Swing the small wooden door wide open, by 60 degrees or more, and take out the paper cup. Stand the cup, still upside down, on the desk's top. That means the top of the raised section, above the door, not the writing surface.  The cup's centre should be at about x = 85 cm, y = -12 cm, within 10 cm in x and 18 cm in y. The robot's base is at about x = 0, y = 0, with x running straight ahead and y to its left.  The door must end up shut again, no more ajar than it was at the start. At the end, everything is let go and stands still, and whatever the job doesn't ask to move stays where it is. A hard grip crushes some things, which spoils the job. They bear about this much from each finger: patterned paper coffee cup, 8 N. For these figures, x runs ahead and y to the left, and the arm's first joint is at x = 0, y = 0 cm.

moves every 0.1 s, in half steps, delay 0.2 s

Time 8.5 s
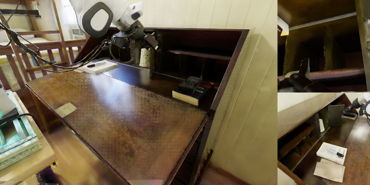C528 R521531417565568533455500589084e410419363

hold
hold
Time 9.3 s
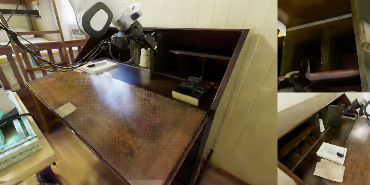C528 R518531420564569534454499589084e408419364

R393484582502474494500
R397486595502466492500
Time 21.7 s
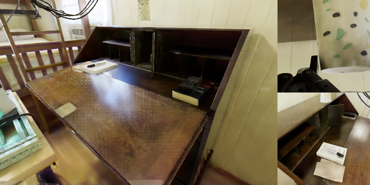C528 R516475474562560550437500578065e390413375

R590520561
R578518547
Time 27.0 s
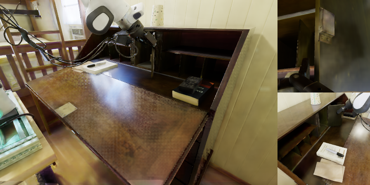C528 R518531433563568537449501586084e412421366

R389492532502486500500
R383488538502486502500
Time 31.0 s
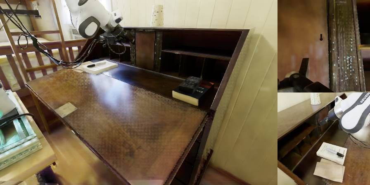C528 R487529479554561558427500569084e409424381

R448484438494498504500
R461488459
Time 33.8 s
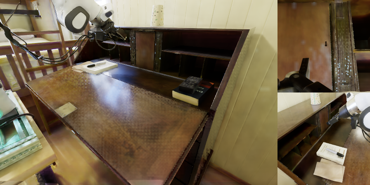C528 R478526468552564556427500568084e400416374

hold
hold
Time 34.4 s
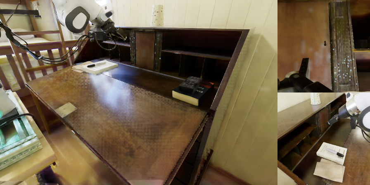C528 R478526469552564556427500568084e400416374

hold
hold
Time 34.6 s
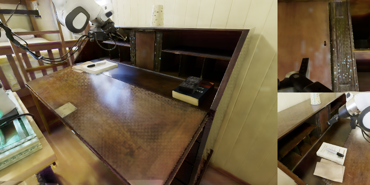C528 R478526469552564556427500568084e400416374

hold
hold
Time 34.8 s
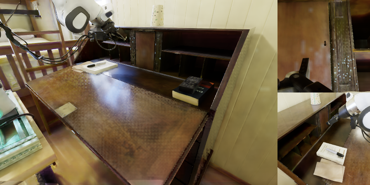C528 R478526469552564556427500568084e400416374

hold
hold
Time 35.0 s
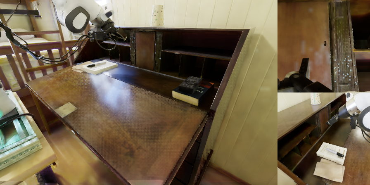C528 R478526469552564556427500568084e400416374

hold
hold
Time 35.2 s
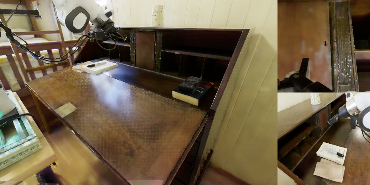C528 R478526469552564556427500568084e400416374

done
